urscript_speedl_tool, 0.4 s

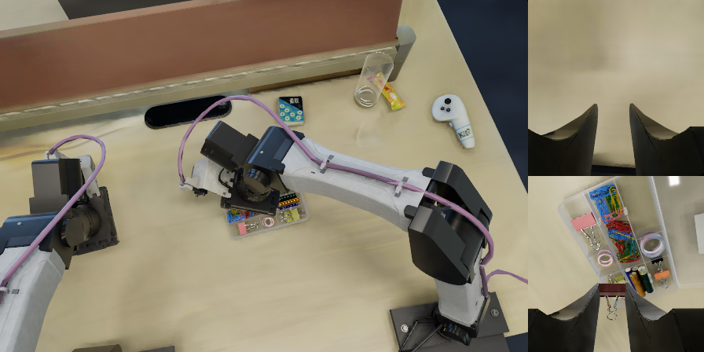R -5 784 262, -22 97 4, 12 -1 99, 24. L -294 759 194, -11 92 38, 97 0 26, 30. Camera 868, 0 92 38, 100 0 0

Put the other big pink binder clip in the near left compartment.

speedl(in_tool([0.060, -0.031, 0.028, 0.08, -0.01, -0.38]), a=5) # right
rq_move(216) # right
speedl(in_tool([0.000, 0.000, 0.000, 0.00, 0.00, 0.00]), a=5) # left
rq_move(167) # left
